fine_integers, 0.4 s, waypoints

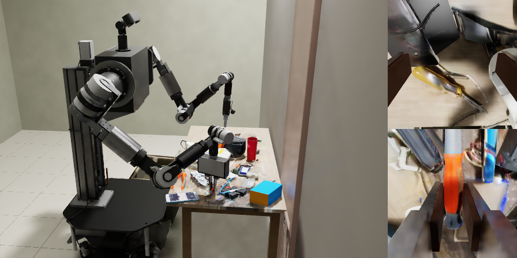R 443 -169 27, 0 0 -100, 92 -40 0, 13. L 478 465 137, -5 -1 -100, 0 -100 1, 62. Camera 529 -1771 913, -10 93 -34, 99 11 0
44302,-16913,2679,26273,17208,37,1267,47757,46458,13692,31278,-28,-754,6162

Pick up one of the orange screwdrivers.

44258,-16878,3932,26307,17163,36,818,47783,46419,16169,31294,-21,-682,4936
